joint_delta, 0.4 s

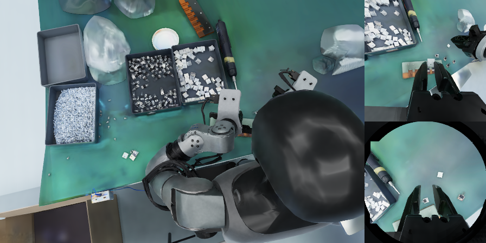R joints -14 -27 7 -36 98 22 -90, 244 -185 82, 50 -23 -83, -68 -70 -22, 24. L joints -38 28 -37 -44 -112 40 85, 203 -26 130, 49 -50 -71, -38 -86 34, 13. Camera 38 160 756, 26 -5 -96, -19 -98 0

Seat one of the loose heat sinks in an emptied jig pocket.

R383354729701541247510501 L178556013547515083573487
